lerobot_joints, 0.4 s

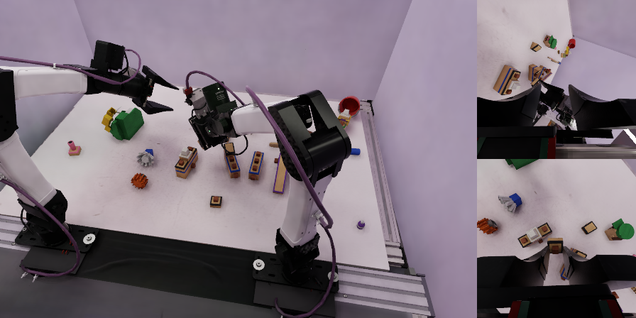R joints 41 92 57 -4 -4 -10, 321 -18 110, 53 57 -63, 77 -63 7, 30. L joints -14 89 63 -9 30 -78, 386 96 205, 58 -64 -50, 42 -29 86, 61. Camera -346 -219 727, 70 11 -71, 15 -99 0
{"right_j1.pos": 41.2, "right_j2.pos": 92.2, "right_j3.pos": 56.7, "right_j4.pos": -3.9, "right_j5.pos": -4.5, "right_j6.pos": -9.6, "right_grip.pos": 33, "left_j1.pos": -14.3, "left_j2.pos": 88.9, "left_j3.pos": 62.7, "left_j4.pos": -9.2, "left_j5.pos": 30.1, "left_j6.pos": -77.8, "left_grip.pos": 66}

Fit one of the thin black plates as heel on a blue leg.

{"right_j1.pos": 42.2, "right_j2.pos": 98.2, "right_j3.pos": 54.3, "right_j4.pos": 25.4, "right_j5.pos": 0.6, "right_j6.pos": 6.0, "right_grip.pos": 21, "left_j1.pos": -14.1, "left_j2.pos": 87.8, "left_j3.pos": 62.7, "left_j4.pos": -10.4, "left_j5.pos": 31.1, "left_j6.pos": -77.3, "left_grip.pos": 66}
